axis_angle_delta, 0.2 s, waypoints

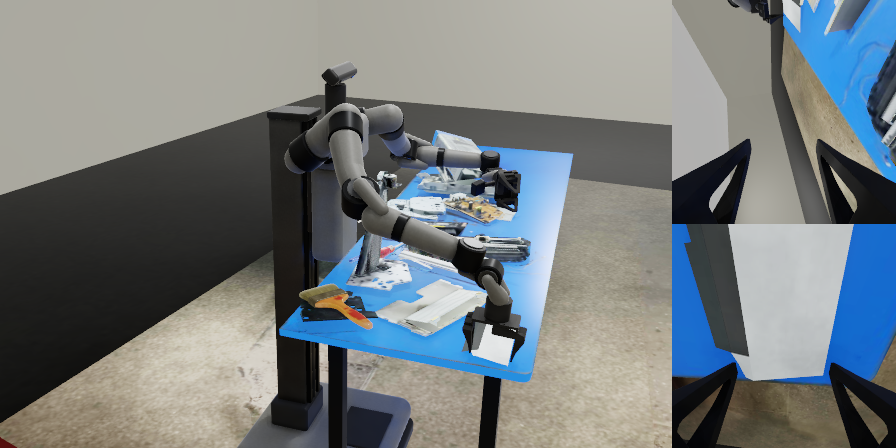R 546 -415 21, -6 0 -100, 100 -1 -6, 88. L 522 226 180, 44 -86 -25, -4 26 -96, 63. Base. Camera 668 -1827 830, -31 89 -34, 94 33 0

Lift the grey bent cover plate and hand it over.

right position: 0.1 0.0 -0.2; gripper: 9.0
left position: 0.0 0.0 0.0; gripper: 6.3
